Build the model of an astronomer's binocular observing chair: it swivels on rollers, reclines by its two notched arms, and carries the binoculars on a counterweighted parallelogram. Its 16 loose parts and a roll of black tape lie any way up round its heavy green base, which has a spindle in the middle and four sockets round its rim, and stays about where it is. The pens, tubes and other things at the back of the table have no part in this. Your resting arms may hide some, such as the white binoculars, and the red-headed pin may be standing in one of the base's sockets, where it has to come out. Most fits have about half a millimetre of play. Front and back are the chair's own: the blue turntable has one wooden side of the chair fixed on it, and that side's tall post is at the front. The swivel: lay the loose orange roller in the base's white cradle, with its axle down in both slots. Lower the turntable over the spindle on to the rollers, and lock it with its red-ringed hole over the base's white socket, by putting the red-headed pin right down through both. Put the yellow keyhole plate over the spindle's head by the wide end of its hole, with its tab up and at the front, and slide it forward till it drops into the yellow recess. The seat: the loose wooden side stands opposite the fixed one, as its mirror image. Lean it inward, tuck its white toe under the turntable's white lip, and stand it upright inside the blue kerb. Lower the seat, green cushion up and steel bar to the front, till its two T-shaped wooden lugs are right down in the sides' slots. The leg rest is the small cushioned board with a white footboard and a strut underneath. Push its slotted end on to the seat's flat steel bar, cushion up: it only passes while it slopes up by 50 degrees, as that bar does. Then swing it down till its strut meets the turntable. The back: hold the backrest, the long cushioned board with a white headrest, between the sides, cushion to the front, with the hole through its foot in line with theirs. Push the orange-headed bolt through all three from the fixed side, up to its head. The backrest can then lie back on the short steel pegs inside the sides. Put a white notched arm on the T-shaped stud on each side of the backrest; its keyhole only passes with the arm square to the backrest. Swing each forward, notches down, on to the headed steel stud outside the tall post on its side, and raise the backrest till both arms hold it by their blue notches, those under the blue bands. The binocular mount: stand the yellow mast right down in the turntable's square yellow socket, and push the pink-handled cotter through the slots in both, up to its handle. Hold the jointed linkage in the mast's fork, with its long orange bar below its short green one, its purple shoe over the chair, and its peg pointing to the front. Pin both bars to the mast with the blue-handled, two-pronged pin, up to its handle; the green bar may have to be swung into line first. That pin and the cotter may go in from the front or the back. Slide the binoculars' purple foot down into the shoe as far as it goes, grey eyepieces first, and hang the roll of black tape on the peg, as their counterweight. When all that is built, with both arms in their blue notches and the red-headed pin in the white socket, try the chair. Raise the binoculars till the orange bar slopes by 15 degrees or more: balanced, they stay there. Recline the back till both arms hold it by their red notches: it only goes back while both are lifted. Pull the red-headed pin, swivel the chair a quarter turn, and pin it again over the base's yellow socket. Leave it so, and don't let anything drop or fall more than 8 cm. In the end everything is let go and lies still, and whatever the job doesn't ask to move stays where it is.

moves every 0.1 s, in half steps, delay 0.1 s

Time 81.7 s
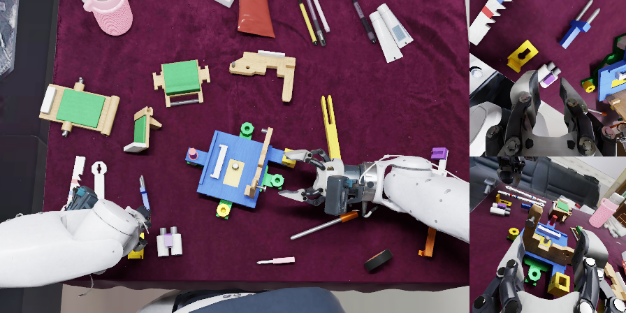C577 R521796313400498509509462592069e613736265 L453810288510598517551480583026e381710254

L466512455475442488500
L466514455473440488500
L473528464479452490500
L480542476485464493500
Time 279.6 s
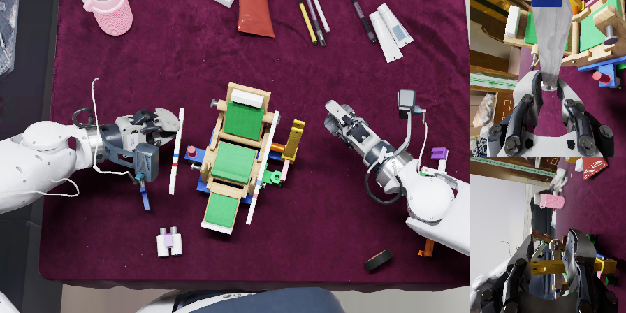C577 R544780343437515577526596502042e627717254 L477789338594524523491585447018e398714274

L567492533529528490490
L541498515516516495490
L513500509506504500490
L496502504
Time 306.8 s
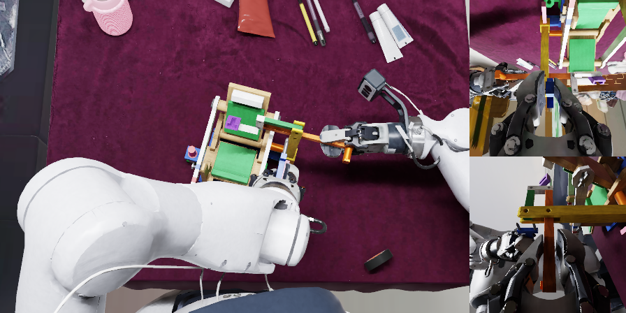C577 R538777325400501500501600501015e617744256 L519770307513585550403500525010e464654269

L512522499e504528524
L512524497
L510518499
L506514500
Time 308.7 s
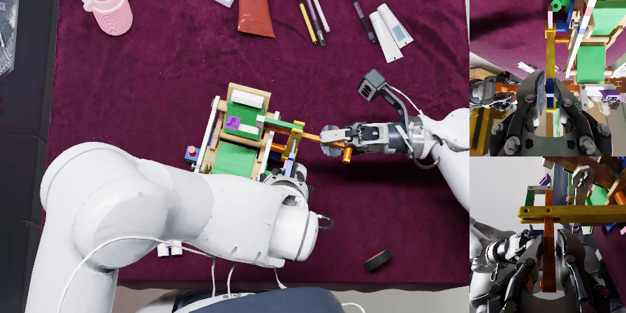C577 R538777325400501500501600501015e617744256 L523777309513586550403500525010e466662276

L501500508
L501500508e495508508
L503500510e495510508
L505500510
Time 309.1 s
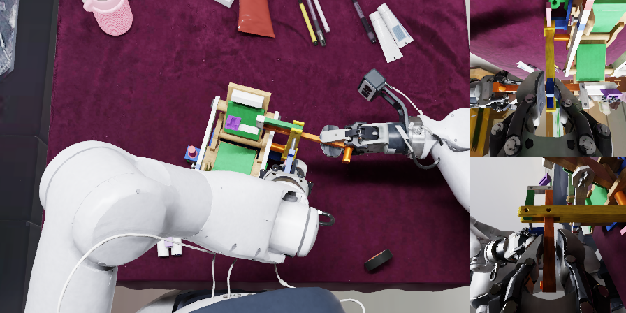C577 R538777325400501500501600501015e617744256 L523777311513585550403500525010e465663276

L505500512
L503500514
L503500512
L503500510
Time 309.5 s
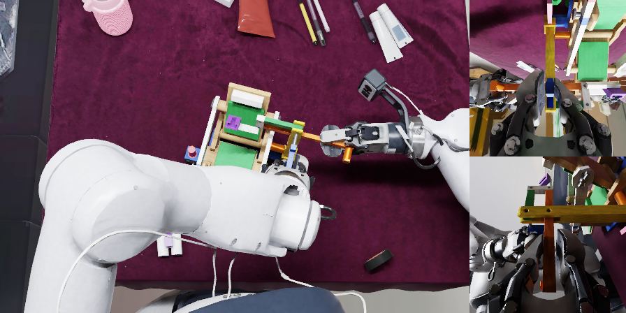C577 R538777325400501500501600501015e617744256 L524777313513586550403500525010e465664277

L503500510
L503502510
L503502512
L503500512
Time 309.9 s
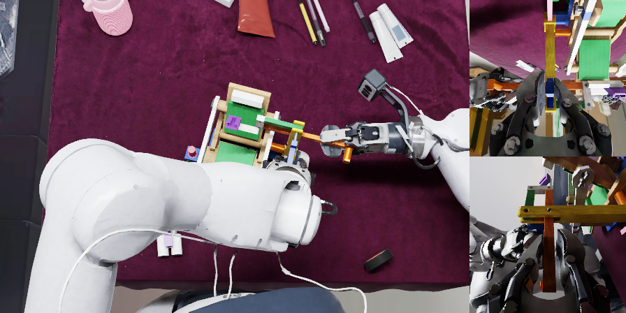C577 R538777325400501500501600501015e617744256 L525777315513586550403500525010e465664277

L503500512
L503502512
L503502512
L503502510
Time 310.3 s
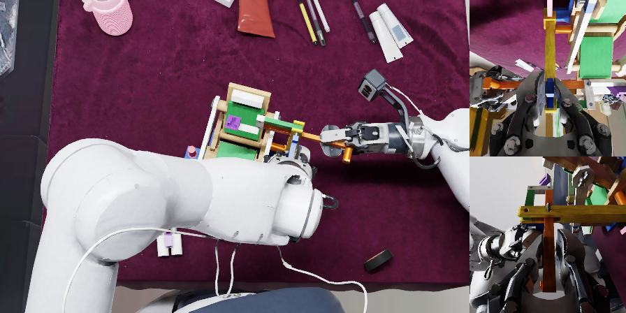C577 R538777325400501500501600501015e617744256 L525777317513586550403500524010e465665278

L503500508
L502500506
L502502504
hold
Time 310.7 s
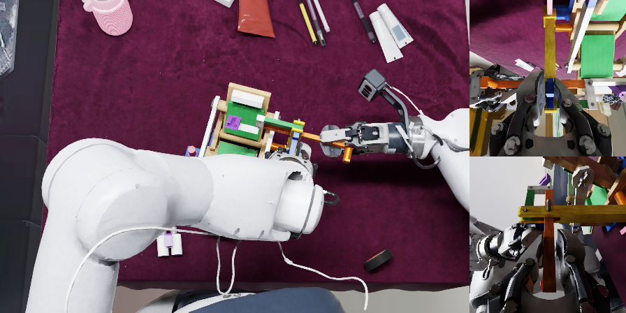C577 R538777325400501500501600501015e617744256 L526777318513586550403500524010e466665278

L500500500
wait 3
L500500500500500500514
L500500500500500500512
L500500500500500500510
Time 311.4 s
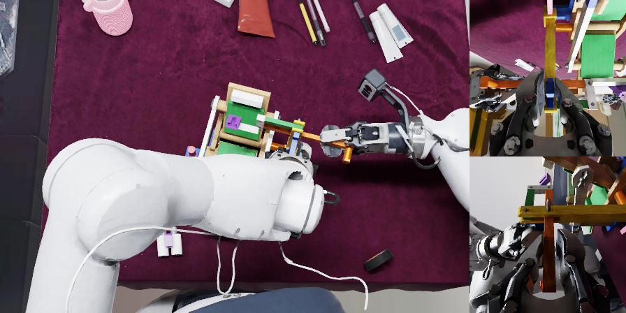C577 R538777325400501500501600501015e617744256 L526777319513586550403500524020e466665278

hold
hold
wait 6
L497474484
L491450469
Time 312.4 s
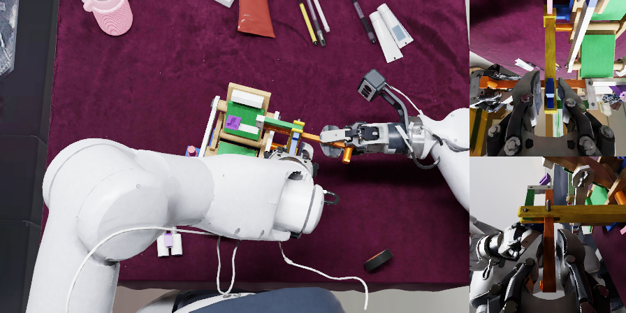C577 R538777325400501500501600501015e617744256 L525776317512586550403500524021e464663277

L469460442492506503500
L446486422486512505500
L424516410481514508540
L416532406479514510540e465474485
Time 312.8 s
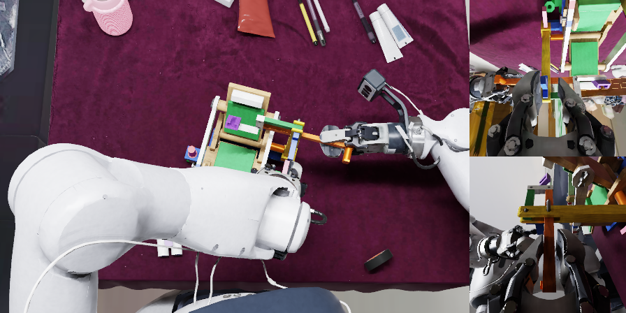C577 R538777325400501500501600501015e617744256 L516772304513590542405500531033e458656274

L401542420483504509540e469484490
L392544432489496507525
L384546449494482504513
L378548458500472502500
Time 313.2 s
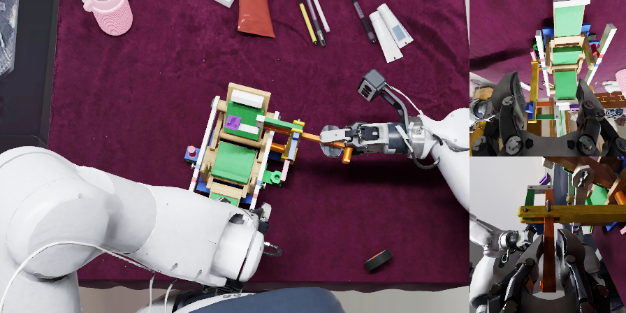C577 R538777325400501500501600501015e617744256 L499779292510593535405498530074e451655273

L375550468504464500500
L371554472506458500500
L378566480506460500500
L386580481504462502500
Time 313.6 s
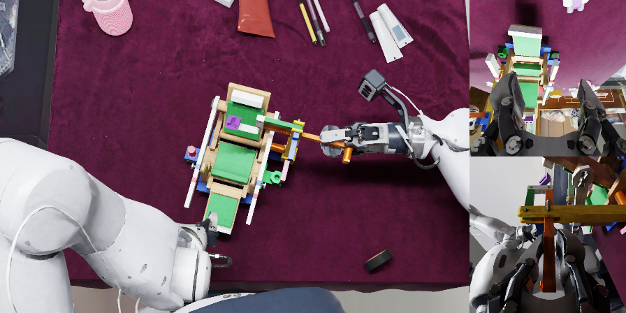C577 R538777325400501500501600501015e617744256 L476788288502591542400500505076e446662279

L423604488500476502500
L460624497498488502500
L490620499
L505610492
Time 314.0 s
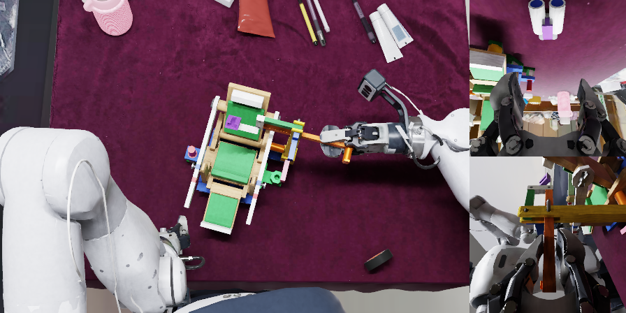C577 R538777325400501500501600501015e617744256 L464811288495590544400499490076e447682289

L507564491
L502524494
L500504498
hold
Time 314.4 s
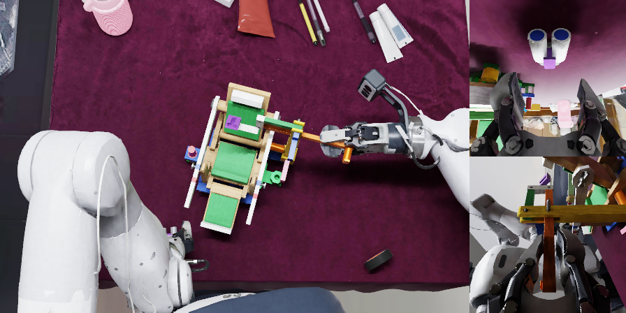C577 R538777325400501500501600501015e617744256 L465819287495590544401499490076e450693291

hold
hold
hold
L500518498
L500532494
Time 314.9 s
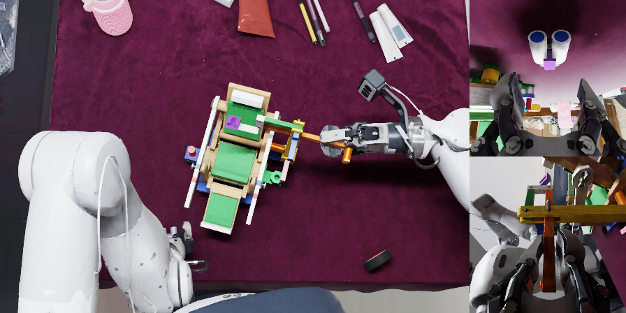C577 R538777325400501500501600501015e617744256 L465820287495590544401499490076e450695292

L499532492
L500526494
L500524496500502498500
L500520496
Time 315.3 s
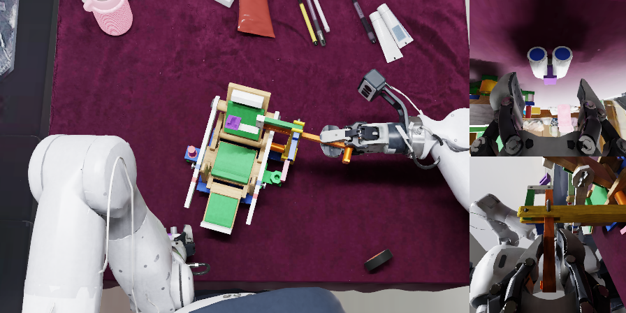C577 R538777325400501500501600501015e617744256 L466826286496590544400500491076e451700292

L498516496
L500514498
L500514498
L500514498
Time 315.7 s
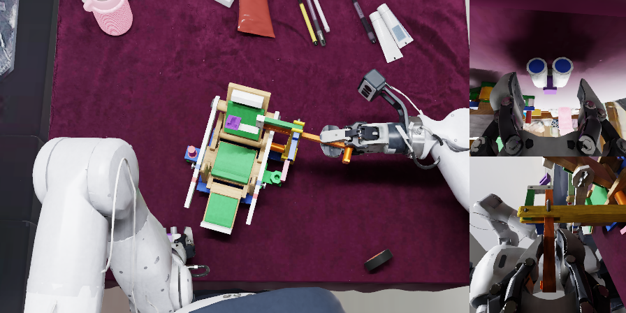C577 R538777325400501500501600501015e617744256 L465828285496590543400500491076e452703292

L500512498
L500510498
L500504498500500500460
L500502500500500500460
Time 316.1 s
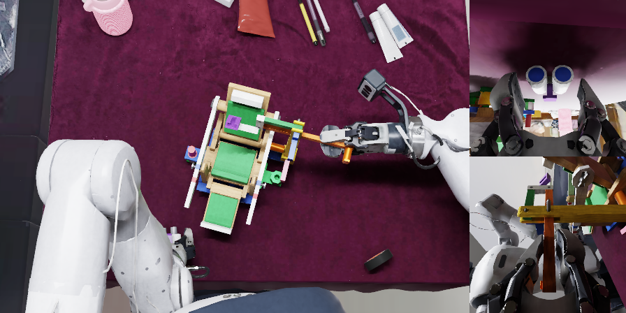C577 R538777325400501500501600501015e617744256 L465830285496590543400500491065e452705292

L500500500500500500460
L498500500498500500460
L500500500498500500460
L500500500500500500460
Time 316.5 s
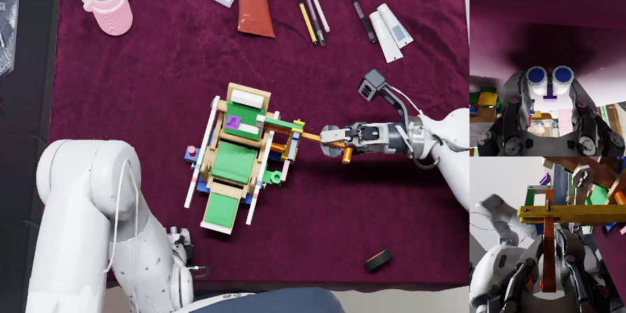C577 R538777325400501500501600501015e617744256 L465830285496590543400500491054e452705292

hold
hold
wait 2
L498488500
L496476502
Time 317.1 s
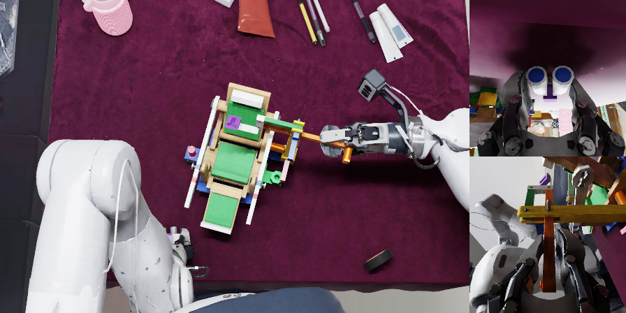C577 R538777325400501500501600501015e617744256 L465830285496590543400500491054e452704292

L492462505
L491454507
L492470505
L498488504
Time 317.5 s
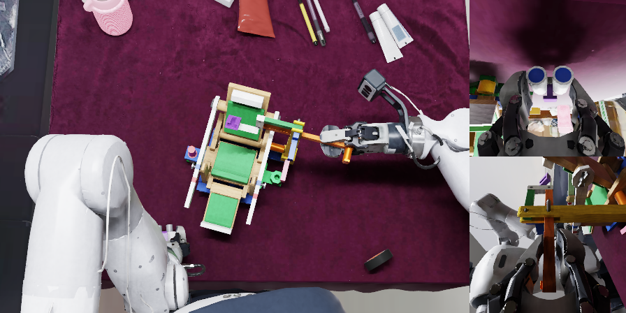C577 R538777325400501500501600501015e617744256 L464824286496590543400500491054e450698292

hold
hold
L506470500497498488490
L512442499494496476490
L524422500491492459490
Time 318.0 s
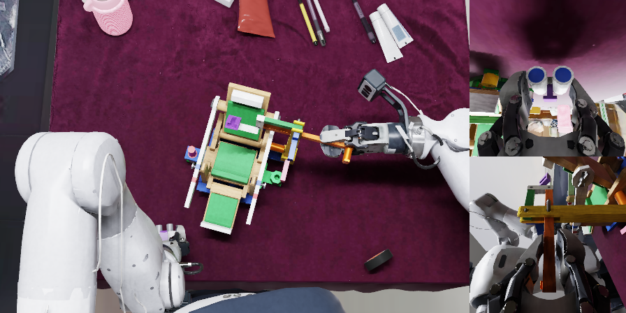C577 R538777325400501500501600501015e617744256 L465820285501591541401506490054e446693291

L536416495488490447490
L538412495487486439490
L542412493485484435490
L540422493485484435490
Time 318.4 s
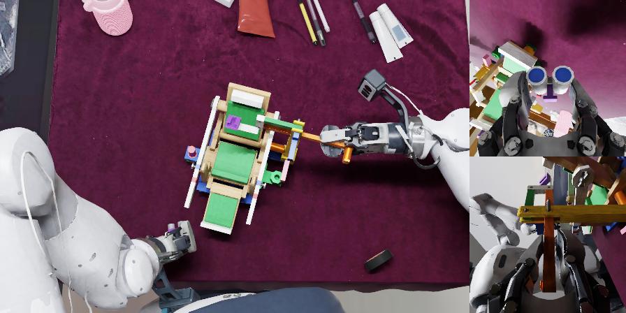C577 R538777325400501500501600501015e617744256 L474804283535587533412543481054e428678286

L542428495485484433490
L542440493485484433490
L542446497485484433490
L538458501483482435490
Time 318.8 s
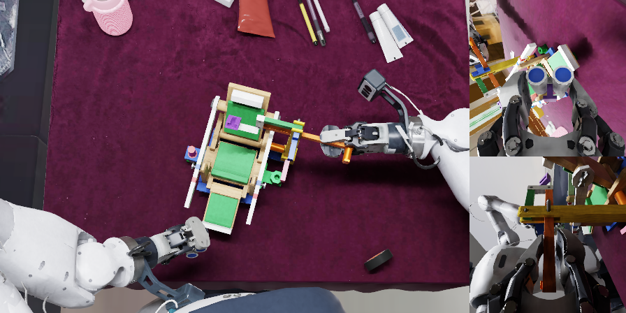C577 R538777325400501500501600501015e617744256 L484789281571564530445577467054e408678277

L535462507483480435490
L535462515483478435490
L534462519483478435490e441612465
L530462530483476435490e451616462
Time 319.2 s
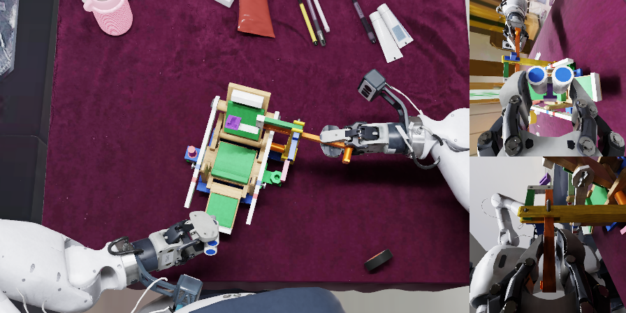C577 R538777325400501500501600501015e617744256 L492780283589529534490588453054e397694273

L524460544483470435490
L520462553483468437490
L517464561481466437490e476634426
L506468578481462439490
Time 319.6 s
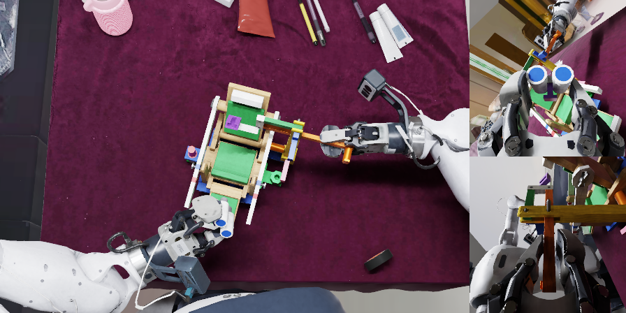C577 R538777325400501500501600501015e617744256 L498771291586493551538574445053e390718264

L501470586479460439490
L501472590479460441490
L501474592479460441490
L502476594477460442490
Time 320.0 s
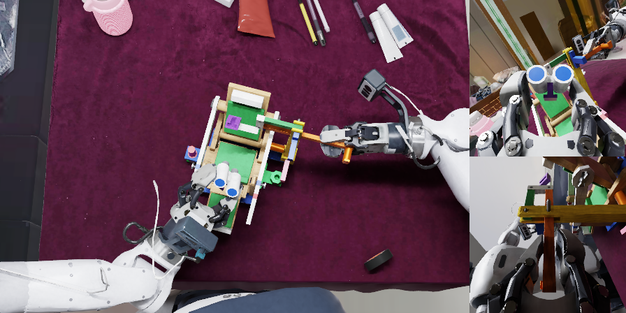C577 R538777325400501500501600501015e617744256 L498765309561472574578541452053e394741253

L502478596477460442490
L503490582484470457490e579580465
L504506570490478473490e570562470
L498514550493486485490
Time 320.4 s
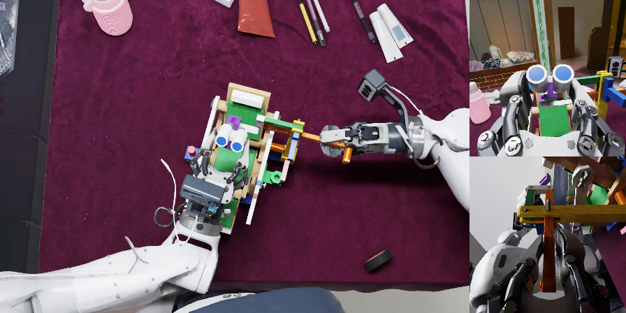C577 R538777325400501500501600501015e617744256 L500762326531467589595506469053e408758247

L501508532495492488490
L499504514498496494490
L500502504e509508489
Le503506490
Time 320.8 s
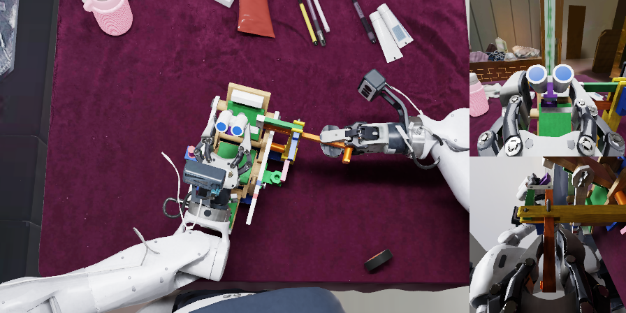C577 R538777325400501500501600501015e617744256 L500764331525467591596499473053e414763245

hold
hold
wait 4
L500502502502500502490
L498504502
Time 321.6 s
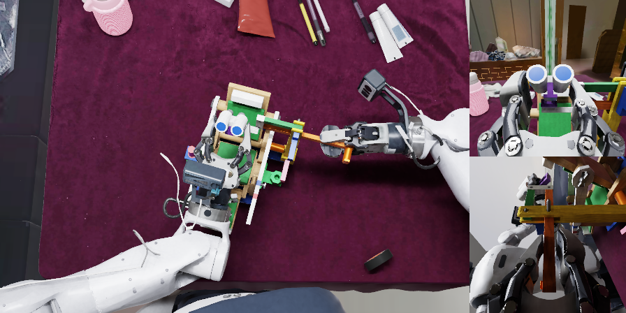C577 R538777325400501500501600501015e617744256 L500764331524467591596499474053e414763244

L498504504
L498504504e512514477
L500504504e514516473
L496508504
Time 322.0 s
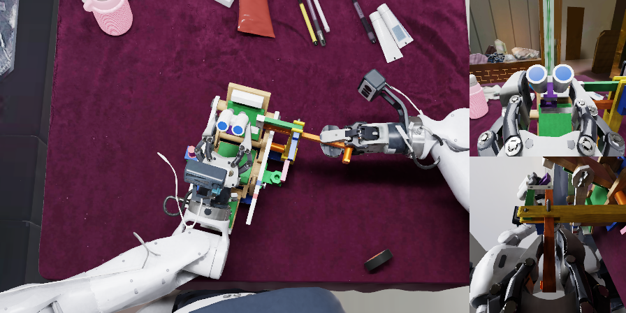C577 R538777325400501500501600501015e617744256 L500765332525466591596500473053e415764243

L498502504
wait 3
L500500502
L500502502
L500502504
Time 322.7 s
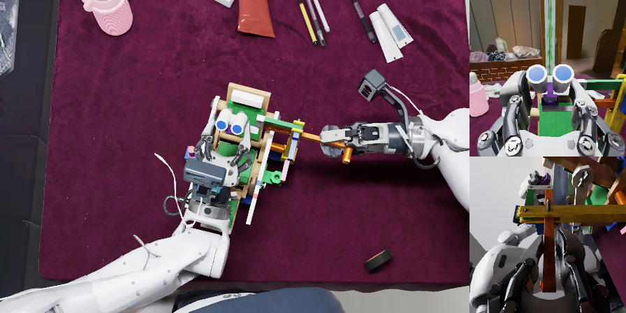C577 R538777325400501500501600501015e617744256 L500765333525467591596499474053e416766241

L500504504e514512479
L500504504e518514474
L496510504
L498510506
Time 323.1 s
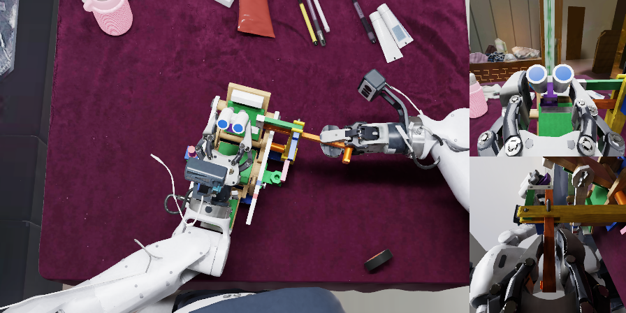C577 R538777325400501500501600501015e617744256 L500766333525466591596500473053e418767238

L501510508
L503512510e519510488
L505512510e521512486
L500510506
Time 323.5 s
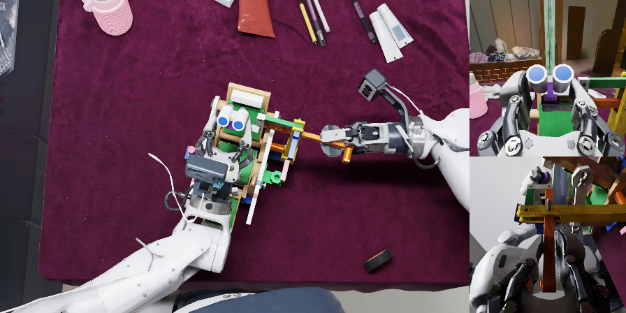C577 R539777325400501500501600501015e617744256 L500767335525466591596500474053e420768237

L502510504
L502512506
L502510506
L502508506e515508489
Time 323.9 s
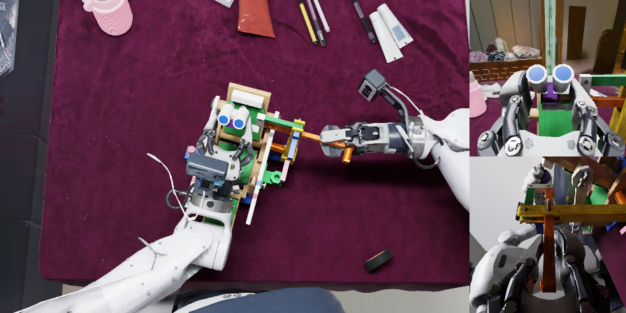C577 R538777325400501500501600501015e617744256 L501769336524467591597500474053e422769236

L502508506e517508487
L500510506
L502510504
L502506502
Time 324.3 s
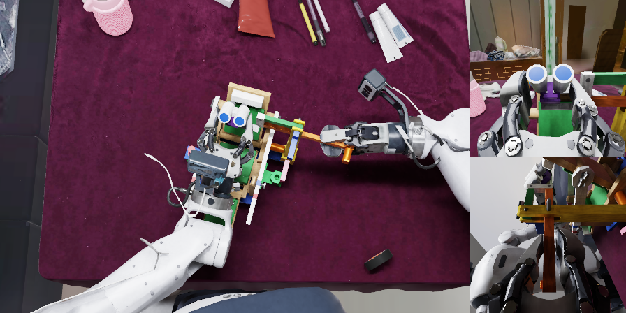C577 R538777325400501500501600501015e617744256 L501770337525467591597500474053e424770235

L502504500
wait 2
L502502502
L500502502
L500502502
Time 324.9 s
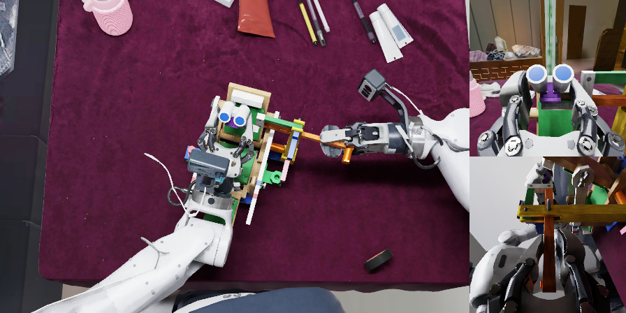C577 R538777325400501500501600501015e617744256 L501770338525467591597500474053e424770235

L502502504
L502504504
L500504504e513506493
L500500500
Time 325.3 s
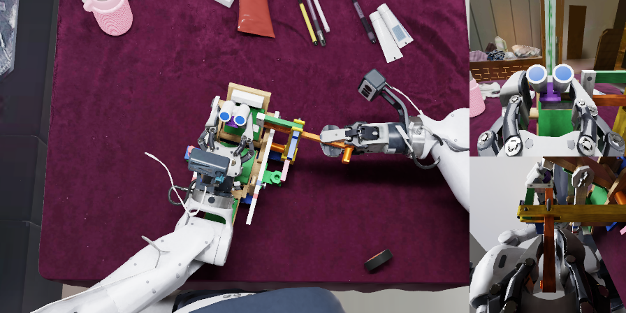C577 R538777325400501500501600501015e617744256 L501771338525466591596500474053e425770235

L500500500
hold
hold
hold
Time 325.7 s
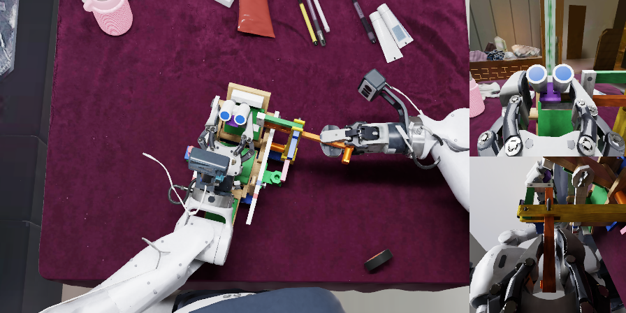C577 R538777325400501500501600501015e617744256 L501771339525467591596500474053e426771234

R500500500500502500520 L500500500502500500514
R500500500500502500520 L500500500502500500510
R502500500500500500517 L500500500500500500508
R504502500
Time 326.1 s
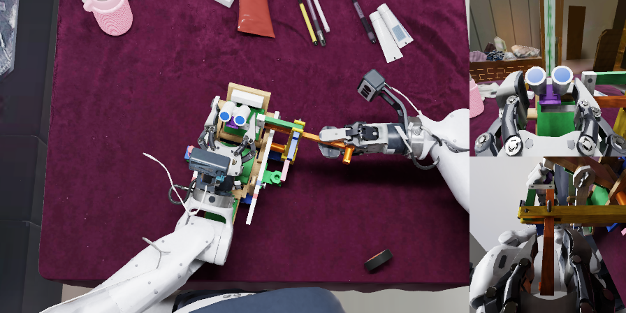C577 R538777325400501500501600501032e617744256 L501771339525466591596500473062e426771234

hold
hold
hold
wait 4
R520498500500504500500 L499494492
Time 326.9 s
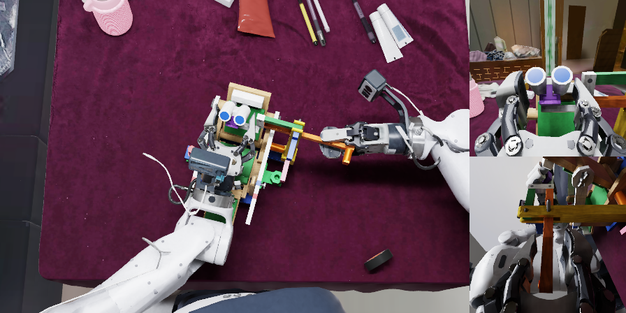C577 R538777325400501501501600501033e617743255 L501771339525466591596500474062e426771234

R542496501500508500500 L497490486
R568494495500514500500 L498482474
R579494488500518500500 L495476464
R574500476502512496500 L492478450
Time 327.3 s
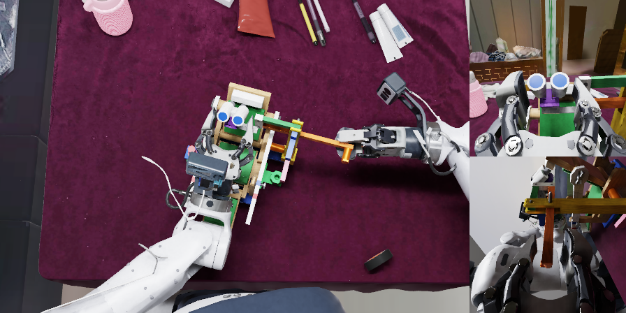C577 R548776325400501508501600501033e621741251 L500768335524466591597500474062e423770232

R559506465502504494500 L489486443498502500500
R548524446509498483540 L496514448477508508500
R547542430516496469540 L503534458459514513500e443478468
R545556414521494460540 L507540465451516516460e444474482
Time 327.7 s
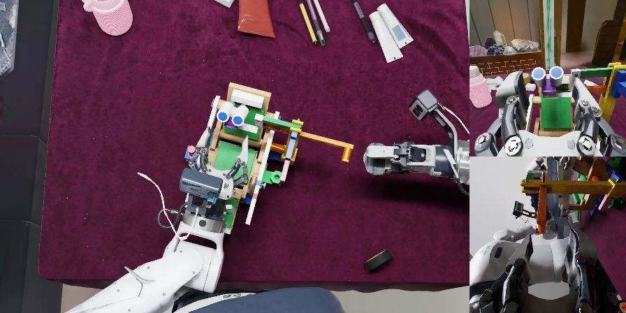C577 R560780316401510511511599506055e628736241 L498769326528478593596501471062e415768228

R545558408523494456523 L506546475447516516460
R542562404522494454511 L511544481447518518460
R540560402522494454500 L513542485447518518476
R536562401522494454500 L516530501457514516487
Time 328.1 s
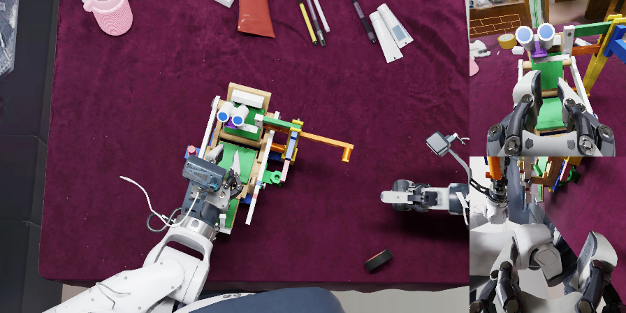C577 R570793299409540512542588523087e635725226 L499780321539520590592500460014e405762228

R536562401522494454500 L518520519469512511500
R534562403522494454500 L512506519484506505500
R534566403520494454500 L503496512
R512564425515496467500 L502498502
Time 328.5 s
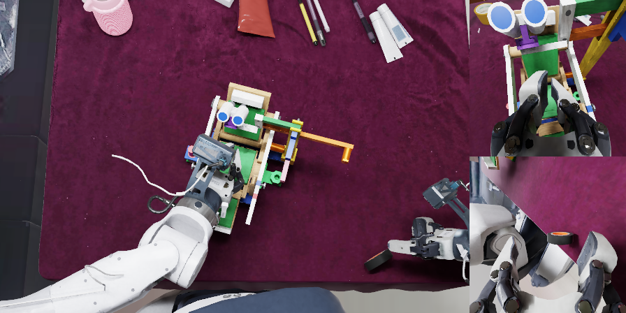C577 R579807281428567519568562540087e637713213 L501785323542539582589498455002e404760236

R494564446510498477500e499500482
R490538473505498488500e499510492 Le505506494
R493510491 Le505506494
R498500504
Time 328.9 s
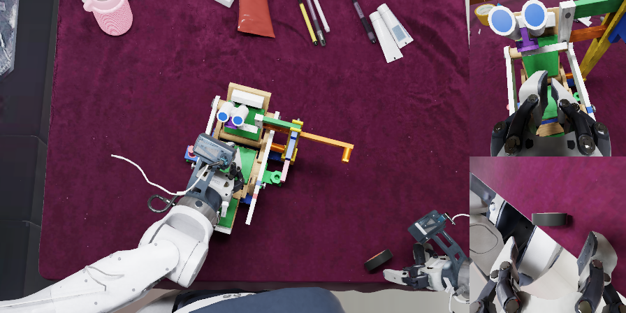C577 R579817271438575523575548545087e636710208 L502784323542539582589498455002e405761236

hold
hold
R491514507498498498500
R481526510496496498500
R483518507
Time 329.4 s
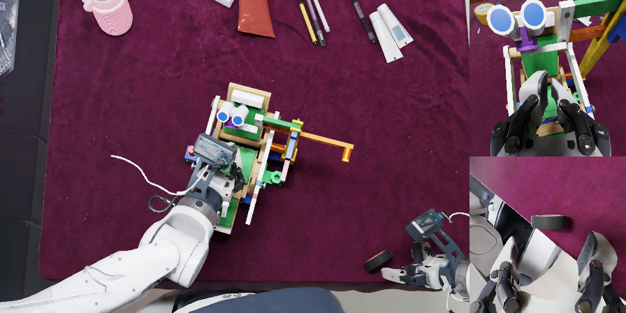C577 R578818272439576522575548545087e636711209 L502784323542539581589497455002e405761235

R488516505
R488520503
R486520503
R490516501
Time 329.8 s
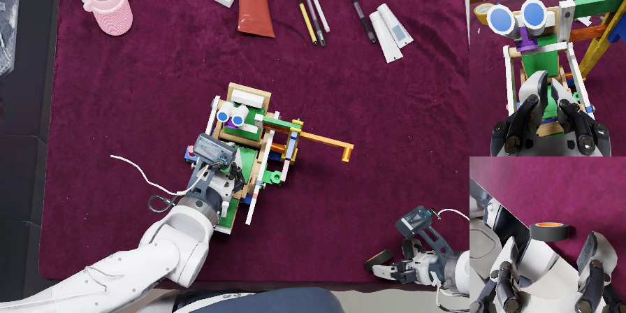C577 R575822274438576521575548545087e637715213 L502784323542539582589498455002e405761235

R494512500
R494512500
R492512503
R492512501
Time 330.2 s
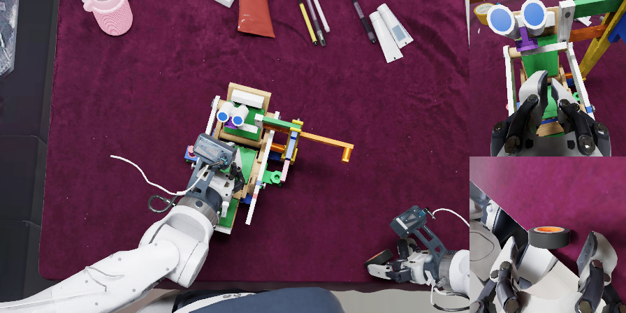C577 R573824274438576521575548545087e637717215 L502784323542539582589498455002e405761235

R494510500
R496510500
R498506500500500500460
R500504498498500500460
